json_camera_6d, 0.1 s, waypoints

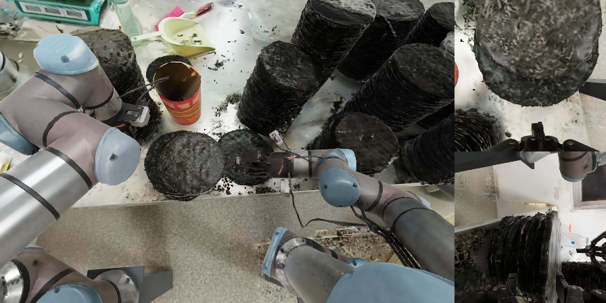R 21 43 669, -95 4 32, -30 -45 -84, 50. L -269 -20 623, -4 44 90, -14 89 -44, 0. Camera 749, 4 -44 -90
{"right": {"position": [0.021, 0.043, 0.669], "rotation": [-0.117, 0.890, -0.441, -0.304, -0.455, -0.837], "gripper": 0.050}, "left": {"position": [-0.269, -0.020, 0.623], "rotation": [0.990, 0.139, -0.029, -0.137, 0.888, -0.439], "gripper": 0.000}}

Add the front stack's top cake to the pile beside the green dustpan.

{"right": {"position": [0.015, 0.042, 0.670], "rotation": [-0.119, 0.888, -0.444, -0.303, -0.458, -0.836], "gripper": 0.046}, "left": {"position": [-0.269, -0.020, 0.623], "rotation": [0.990, 0.137, -0.024, -0.134, 0.889, -0.439], "gripper": 0.000}}
